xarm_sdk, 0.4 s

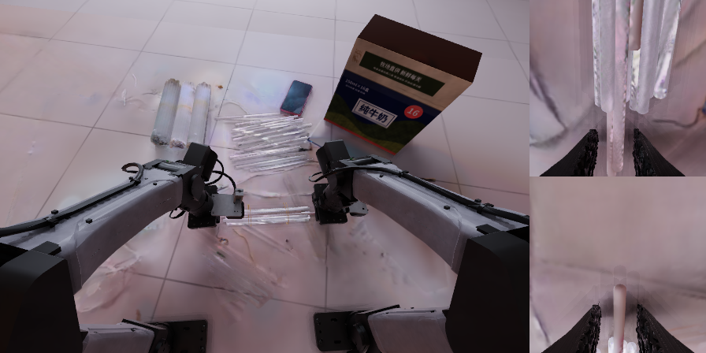R 271 -175 15, -1 1 -100, -100 -2 1, 28. L 274 121 16, -1 -11 -99, -100 -2 1, 28. Camera 121 3 590, 42 -4 -91, -5 -100 3
right.set_servo_cartesian([270.6, -175.4, 15.2, 179.3, 0.4, -88.9])
right.set_gripper_position(255)
left.set_servo_cartesian([273.5, 121.3, 16.3, 179.3, -6.5, -88.8])
left.set_gripper_position(255)

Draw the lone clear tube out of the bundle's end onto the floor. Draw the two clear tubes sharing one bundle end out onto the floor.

right.set_servo_cartesian([270.9, -175.4, 14.5, 179.3, 0.4, -88.9])
right.set_gripper_position(249)
left.set_servo_cartesian([273.7, 121.7, 15.7, 179.4, -6.5, -88.8])
left.set_gripper_position(250)
